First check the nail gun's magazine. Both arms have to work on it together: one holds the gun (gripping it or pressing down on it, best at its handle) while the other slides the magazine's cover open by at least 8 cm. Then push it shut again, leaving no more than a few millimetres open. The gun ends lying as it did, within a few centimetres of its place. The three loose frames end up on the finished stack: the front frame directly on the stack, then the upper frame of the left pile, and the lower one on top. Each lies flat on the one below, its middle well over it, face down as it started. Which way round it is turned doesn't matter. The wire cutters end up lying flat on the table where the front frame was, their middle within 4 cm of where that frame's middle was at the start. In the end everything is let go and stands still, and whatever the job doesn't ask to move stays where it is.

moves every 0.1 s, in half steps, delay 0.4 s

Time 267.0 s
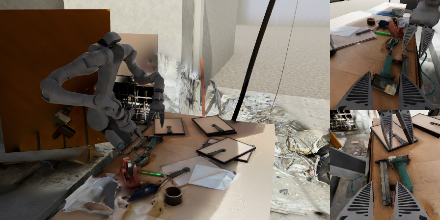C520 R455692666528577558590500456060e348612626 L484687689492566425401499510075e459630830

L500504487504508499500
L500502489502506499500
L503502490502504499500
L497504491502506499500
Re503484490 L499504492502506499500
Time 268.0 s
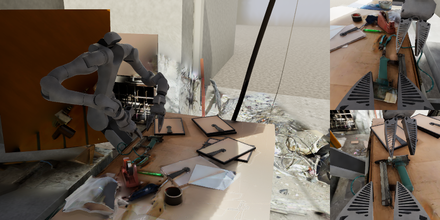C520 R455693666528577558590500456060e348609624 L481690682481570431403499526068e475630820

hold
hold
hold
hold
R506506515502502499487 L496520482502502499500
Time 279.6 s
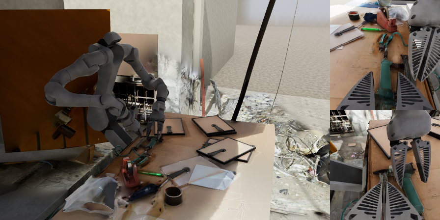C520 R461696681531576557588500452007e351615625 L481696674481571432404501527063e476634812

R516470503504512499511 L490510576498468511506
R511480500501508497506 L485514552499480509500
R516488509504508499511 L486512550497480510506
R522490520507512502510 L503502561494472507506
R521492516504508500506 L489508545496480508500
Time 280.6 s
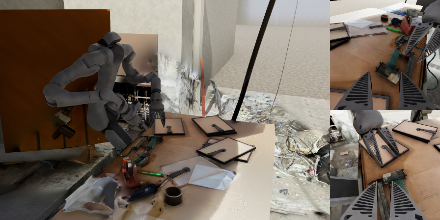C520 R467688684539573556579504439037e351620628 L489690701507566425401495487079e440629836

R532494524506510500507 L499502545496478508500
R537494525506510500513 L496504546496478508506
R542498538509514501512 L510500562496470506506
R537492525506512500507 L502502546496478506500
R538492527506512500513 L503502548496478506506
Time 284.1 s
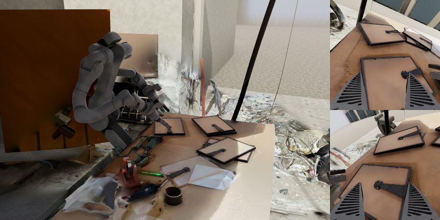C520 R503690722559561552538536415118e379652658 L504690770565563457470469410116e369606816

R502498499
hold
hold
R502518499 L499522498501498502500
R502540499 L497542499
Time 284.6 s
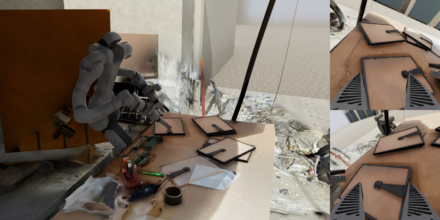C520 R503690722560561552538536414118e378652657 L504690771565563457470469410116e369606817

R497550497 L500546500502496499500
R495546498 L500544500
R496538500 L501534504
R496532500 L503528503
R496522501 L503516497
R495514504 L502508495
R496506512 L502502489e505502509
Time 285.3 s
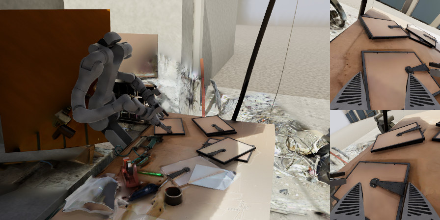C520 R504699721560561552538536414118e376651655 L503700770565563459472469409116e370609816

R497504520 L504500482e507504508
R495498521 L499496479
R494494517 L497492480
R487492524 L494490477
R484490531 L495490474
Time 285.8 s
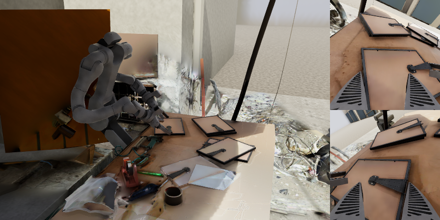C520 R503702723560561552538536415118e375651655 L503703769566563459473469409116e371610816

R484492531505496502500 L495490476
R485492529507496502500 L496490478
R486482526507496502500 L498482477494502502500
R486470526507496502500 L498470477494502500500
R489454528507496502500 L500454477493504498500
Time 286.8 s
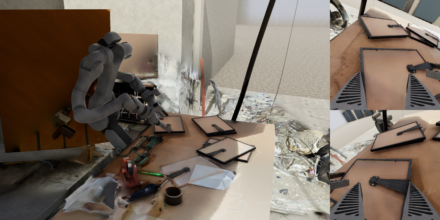C520 R503697724561562549536534413121e376652659 L502698767566565462474472408119e370608816

R488488526507494502500e505498485 L497488475
R491490527506494500500 L497488475496502500500
R489490528506494500500 L498488477
R488492526505494502500 L500488477493504498500
R487492528505494502500 L498490477493504498500
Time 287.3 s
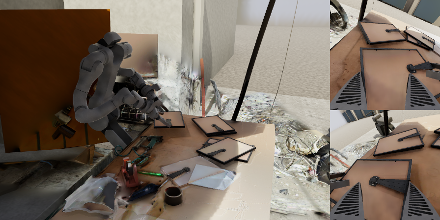C520 R503688724561562549536534413121e379653661 L502689767566565461474472408119e368604817

R489490528506496500500 L500490477494504500500
R488490526506496500500 L499488475494504500500
R486492526507496502500 L499488475495504498500
R486492526507494502500 L500488477495502498500
R486490526505494502500 L498490477494502500500
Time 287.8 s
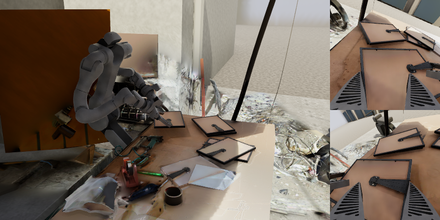C520 R503688724561562549536534413121e380653660 L502689767566565462474472408119e368604817

R486490526505494502500 L497490475494504500500
R512474515506496500500 L521474465494504500500
R534460505506496500500 L545458454493504498500
R546460492506496500500e570506481 L560454442494506496500
R548464485506496500500e566500465 L561460435495506498500
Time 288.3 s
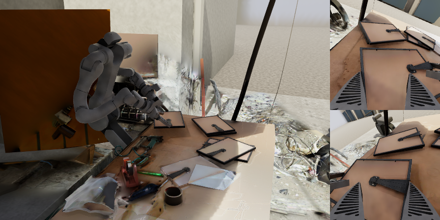C520 R503689724561563549536534413121e381653660 L502689767566565462474472407119e369605817

R547466478504498499500 L561458429493508498500
R540476475504502499500 L559466423492510496500e589588504
R534486470504502500500e527488458 L556476420494512496500e593572510
R530490472504502500500e522484445 L550486422495514498500
R517492487 L528484437493512498500
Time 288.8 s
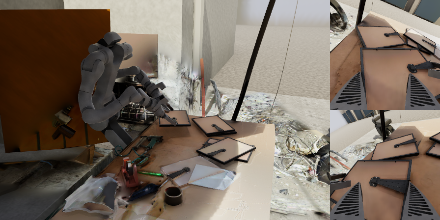C520 R514683717561562549535535413122e392654657 L513685761565566462475472407119e379621816

R513494489504500500500 L528484438493510498500
R520498480505502502500e511484460 L535492427496512500500e581536506
R531492469506504500500e514480452 L544488418493514498500e597536509
R515492488 L527486439495512498500
R512494491504500500500 L525486442496510500500
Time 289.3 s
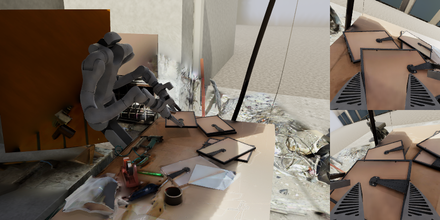C520 R523681706564562545530534411122e399652649 L525683750563565458469472409119e398638815

R522494479504502500500 L531490429494512500500e581520500
R531492469506504500500e517484470 L542488416493514498500e594516506
R518490491506500500500e509484471 L525486442496510500500
R516492492506498500500 L525484442496510500500
R523496481506500500500 L531490429496512500500e579502505
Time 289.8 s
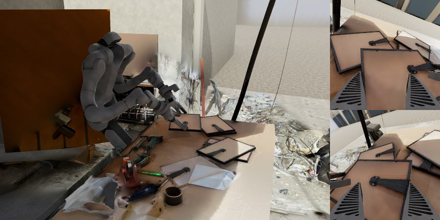C520 R530682696566562541525534409122e401649642 L535683739561565455465472411119e415645814

R530494472504504500500 L539490420494514500500e591494511
R519488493 L524486442493512498500
R519488495506500498500 L524484444495510498500
R527492481506502500500 L531490429496512500500
R535490472506504500500 L539488420494514500500e591484498
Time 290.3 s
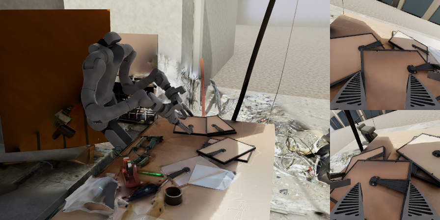C520 R537683684568562538520534408122e404646637 L545684727558565452460471413119e433647814

R521488492506500498500 L522486443494510500500e567474520
R520488497508498497500 L524486449496510500500
R528492483506502498500 L530490431496512501500
R536490472506504498500 L539486420494514500500
R523488494506500498500 L522484443496510500500e558474502
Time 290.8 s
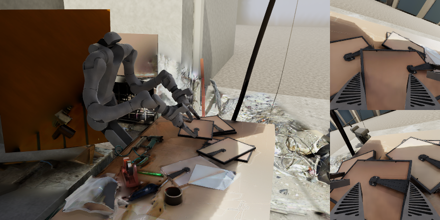C520 R545684673570563533514533407122e409644635 L555684716555565448454471416119e450646813

R522488496506500498500 L520484446496508500500e558470502
R529492487506502500500 L532488435496510500500
R537494478506502500500 L541486425494512500500
R525490497 L525482446494510500500
R524490495506500498500 L524480444496510500500
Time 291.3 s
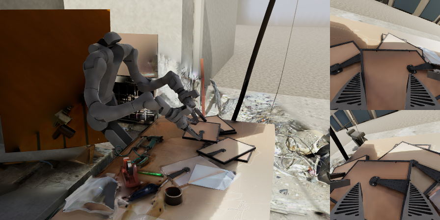C520 R551684663572562530510534406122e412643634 L563685705552565445450471418119e466641812

R532494484504502499500 L530490431496512500500
R540492477504504499500 L540484423494512500500e566466465
R526488497506500498500 L525480446494508500500e546472479
R527488499507500495500 L526478448496508500500
R532496484506502498500 L528488432496510501500
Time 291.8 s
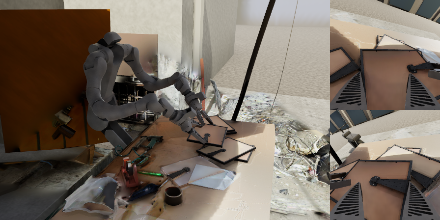C520 R558684653573563526505534406122e417641633 L573686695549565442445471422119e478636806

R540492477504504499500 L540484423494512500500
R528488496 L526478444493508498500
R528490496506500498500 L524480444496508500500
R533498486506502498500 L527492435496510501500
R538494482505504496500 L532484431494510500500
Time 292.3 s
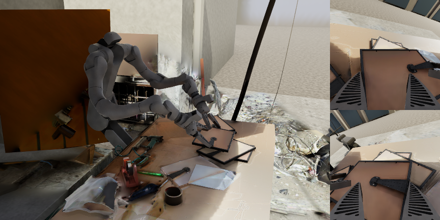C520 R566685642575562522499534406122e423638632 L582687683545566439441471425119e491629798

R527492499 L521480447494508500500
R522500507 L513490455494506500500
R520508508504498499500 L510500458496506500500
R520506508 L504502460496506500500
R516502515 L502496465496504500500
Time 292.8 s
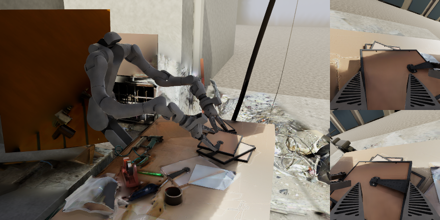C520 R573686633576562518494535406122e429635632 L591688673542565437437471428119e500621788

R513502519504496499500 L495498470496504501500
R509504520504496499500 L492498473496504501500
R510502522505496496500 L492498473496504500500
R508502523505496496500 L491498476496504500500
R506502523504496499500 L491498476496504501500
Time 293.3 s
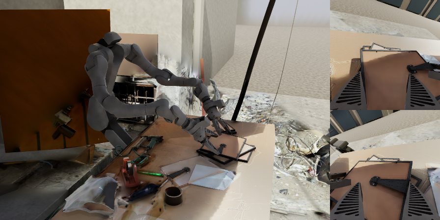C520 R576689629576562517493534406122e432634632 L595691669541565436436471429119e503617782

R506504523 L491500476496504501500
R508502523504496499500 L491498476496504500500
R509498524506496498500 L489494476496504500500
R507496525506496498500 L486494480496504501500
R505494526503496497500 L486494480496504501500
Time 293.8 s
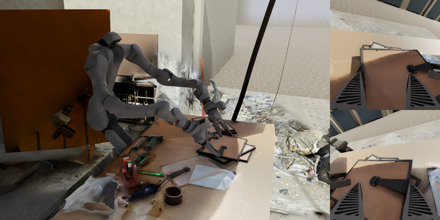C520 R576692628576562517493534406122e433634633 L596693667541565436436471429119e504617780

R504494528503496497500 L484494480496504501500
R504494528504496499500 L484494480497504503500
R503494526504496499500 L484494480497506503500
R503494526504496499500 L482494481496506501500
R503494526504494499500 L482494481
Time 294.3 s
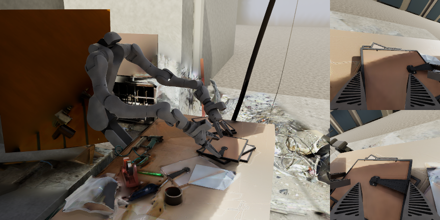C520 R577693628577562517493534406122e433634633 L597693667542564436436471429119e504617779

R504494528504494499500 L484494480
R502492529506496498500 L484494480
R501494527506496498500 L484494480
R501494527506496498500 L484494480
R503492526506496498500 L484494480
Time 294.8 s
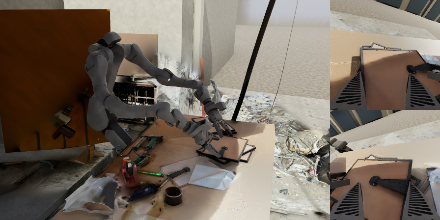C520 R577693627577562517493534406122e433634633 L597693667541564435435471430119e504616779

R501492527506496498500 L484494480
R502498516506496498500 L492498490
R502502506506496500500 L499502498
R497502497 L504502505
R492502490 L507502514
R490486484 L509484518
R491470482 L512466521
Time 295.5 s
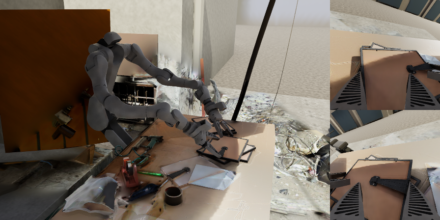C520 R577693627577561518493535407121e433634633 L598693667541564434435470430119e504616780

R500450504 L506450528
R505442526 L499446539
R509456552497496499493 L491464557502494499500
R510472569497492499493 L487482569502490499500
R509480576500490500500 L480496573504490499500
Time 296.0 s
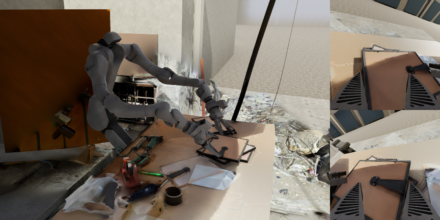C520 R576689625577561520495537407120e433632631 L599689670539563433434468432118e505615783

R509490578500490500492 L480506573504488499500
R513496581497490499492 L478514574502486499500
R513500581498488501500e519510534 L476520575502486499500
R509500552498492501500e516506526 L482518549503492501500
R507496555500494500491 L483516547502492499500e463528522
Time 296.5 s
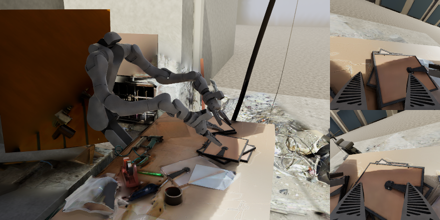C520 R579680638576561522499536407111e435632633 L597679684545562436439469427118e499619796

R510498562497492499491 L487508562501488497500e452534531
R510502579497488499500 L476520568502488499500
R510496550499494498500 L480518544501494502500
R512494549499494498492 L485514546502492499500
R513496564497492499492 L489504562501486497500
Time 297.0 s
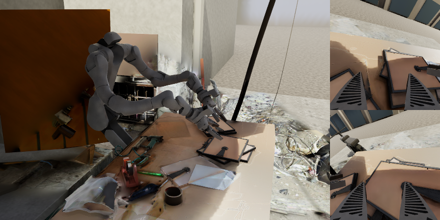C520 R581680654575561526505534406098e439634639 L595680699553561441447470421118e489627806

R515496575497490499500 L483510570499486498500
R512498549500494500500 L484512544500492500500
R511498547500494500492 L485512546502492499500
R512498562497492499492 L489504562501488497500
R515496575497490499500 L484510572501486497500
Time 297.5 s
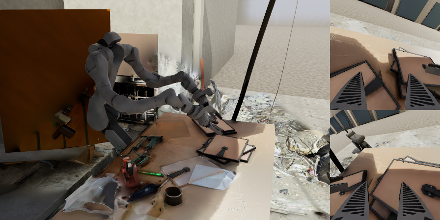C520 R583680670573561531512532406087e442634644 L591682714559560446455470416118e478632814

R512496549499494498500 L484512544500490500500e460514513
R511500547499494498495e513500529 L484512544500490500500e461514510
R512510562497492499495 L486508561501488497500
R510512579500490500500 L484510572501486497500
R509506552500494500500 L488510547502492499500
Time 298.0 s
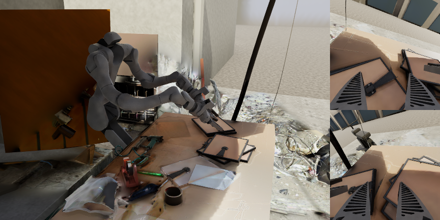C520 R586680684571561535518531407079e446633649 L588683728565559452462470412118e467634820

R511508547499496498500 L487510545502490499500
R511518558497494499500 L487504564501486497500
R511522571500492500500 L482510573499486498500
R510508543 L487510545500492500500
R506504528499496498500 L488508536502492499500
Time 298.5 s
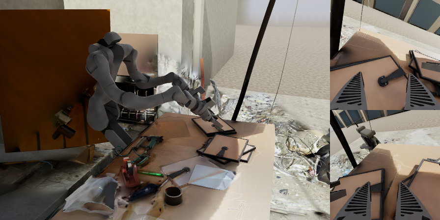C520 R589683697570561538524530408074e450633656 L585685741570558458470471409118e457636825

R507508525 L491502546501490497500
R505508526 L492506548501490497500
R504504522 L490506538500492500500
R502506518500498500500 L491502529
R502504510 L495500517500496500500
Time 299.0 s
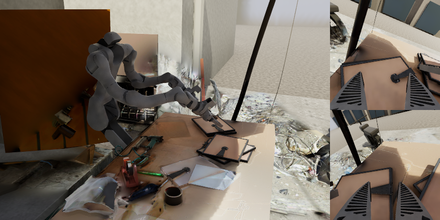C520 R590687708568561540528529408074e452632661 L582686754575557465479470407118e448636828

R502500506 L499500513e485506495
L499500515501496497500
L495502515
L496500512
L499498515500498500500
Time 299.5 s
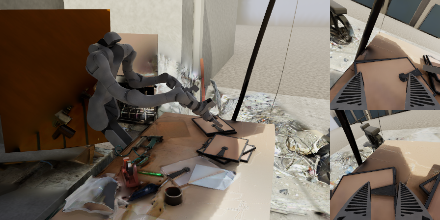C520 R591688712568561541528530409074e453631664 L581686762577556469484470406118e442636830

L499498513
L498500511500496500500
L498500507
L500498504
L501498504
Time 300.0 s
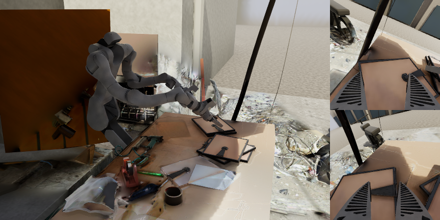C520 R591688712568561541529529409074e453631664 L580687765578556471486471405118e440637829

L501496504
L501496504
L501498504
hold
hold
R498518501498498501500 L501518502
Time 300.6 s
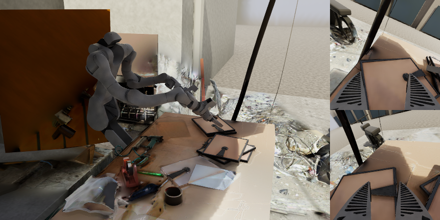C520 R591688712568561541529529409074e453631664 L580687766578556472487470405118e439637829

R496538501 L498538501
R496542500500498500500 L493546498500498500500
R494540500500498500500 L495542498
R496536500 L497534497
R498530501 L497528499
R497520503 L499520496
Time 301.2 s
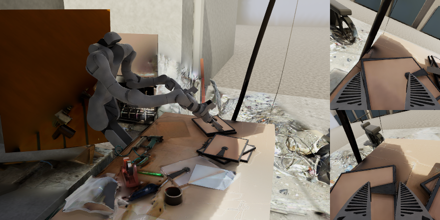C520 R591692712567561541530528409074e453631664 L580691766578556472487471405118e438637829

R497510503 L500512494
R494506513 L503504486
R491506521 L507500478
R489502523 L503498480
R487500522 L499496479
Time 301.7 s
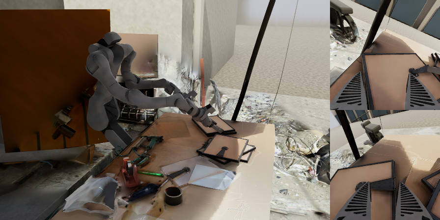C520 R591699712567561542531528409074e452632666 L579698766579556473488471405118e437638827

R487502522 L497494475
R484500527 L496492467
R486500526 L496492467
R487500524 L495492470496506500500
R487488524505496502500 L495482470496506500500
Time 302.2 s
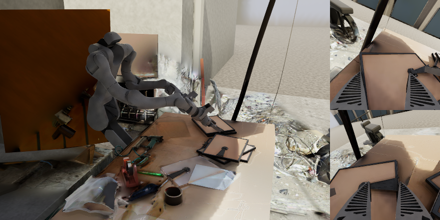C520 R590699715568561540530527408074e451633667 L580698764579556475490472405118e438640826

R487478524505496502500 L495470470496506500500
R490462525504496500500 L495456470495506498500
R489452523504496500500 L497446469495506498500
R489442523505496502500 L495440468494506500500
R491436522507496502500 L495432468494506500500
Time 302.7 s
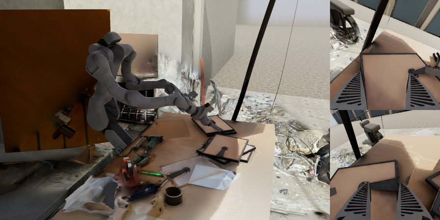C520 R589698716568562539530526408075e451633667 L580697764579557476491473404119e439640825

R492456524506496500500e503498508 L496454467496506500500
R491482522e500502511 L496480467496506500500
R487498528505496502500 L495494474496506500500
R489496528505496502500 L494494472496506500500
R489494528505496502500 L494494472496506500500e499506492
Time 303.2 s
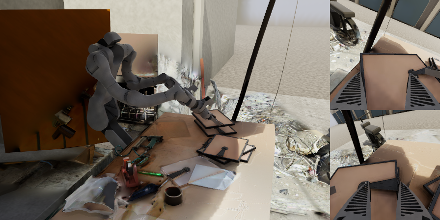C520 R589686715568562539530525408075e452633665 L580685764579556476491473404119e439640826

R491494527505496502500 L494492472496506500500e499506492
R492494524505496502500 L495490470494506500500
R492494524507496502500 L497490469494506500500
R492494524506496500500 L495492470494506500500
R490492525506496500500 L495492470494506500500
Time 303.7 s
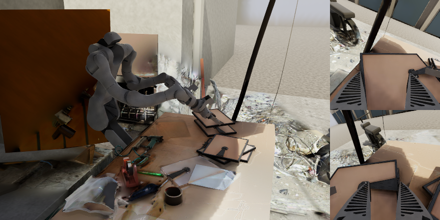C520 R589686716568562539530525408075e452633666 L580685764579556477491473404119e439640825

R490492525505496502500 L495494468494506500500
R491494522505496502500 L493494469494506500500
R492494524506498500500 L493494469496506500500
R492492524506498500500 L493494469496506500500
R491472505507498502500 L497474450494510500500
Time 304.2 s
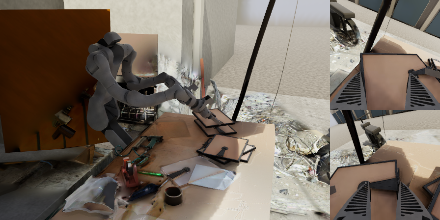C520 R589686716568562539530525408075e452633666 L580684764579556477491473404119e439640825

R491452486505500502500 L498456430494512500500
R487464464504506500500 L504462411496516500500
R485484452504510500500 L508480401496520500500
R477502455505510502500 L509490403494522500500
R477504455505510502500 L509490403494522500500
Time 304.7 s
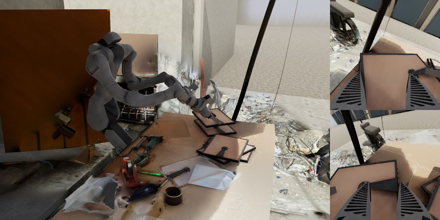C520 R589683713568562538528526408075e451633666 L580682762579556476490473404119e441640824

R477504455507512502500 L506492402496522500500
R478504459507510502500 L506492406496522500500
R479504461505510502500 L506492406496522500500
R480502456505510502500 L506492402496522500500
R481502460506510500500 L505492404496520500500
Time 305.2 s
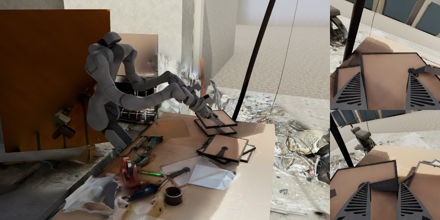C520 R588679695573562529516525405075e447636661 L584680744575556466478473406119e452641821

R481504460506510500500 L505492404496522501500
R483502459506510500500 L505492402496522501500
R486498462506510500500 L505488404494522500500e548494468
R486498462506510500500 L503488405494522500500
R487500460504510500500 L500492402494520502500
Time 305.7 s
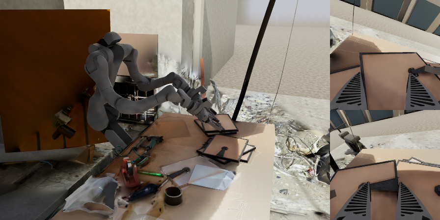C520 R585680677577562519503525403075e442639658 L588680727570556457466473410119e463639816

R487500460504510500500 L500492402496520501500
R488498462506510500500 L502490401496522501500
R488500462506510500500 L502488401494522502500
R491498463506510500500 L503486403494520500500
R493498462506510498500 L502484401494520500500
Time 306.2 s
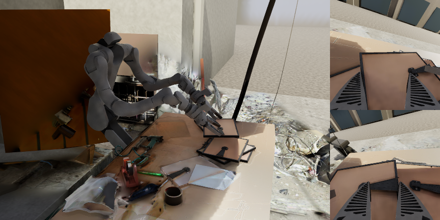C520 R583681660578562508491525404075e438642657 L592681709564557448454473415119e475637809

R493498462506510498500 L501484399494520500500
R492498460506512498500 L499482400492522501500
R494498462506512498500 L499484400492522503500
R495500470506510498500 L502486406494520502500
R497504475506508498500 L500484413494518500500
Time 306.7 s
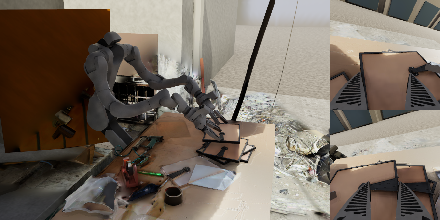C520 R580681644579562498478525406075e436643655 L595682691556557440443474422119e488631800

R499504492506504500500 L492482433494514500500
R499510498 L487492441494512502500
R501514502506500498500 L484504446494510502500
R504510500e496504508 L483504449494510502500e504498471
R503510508 L481500454494508502500
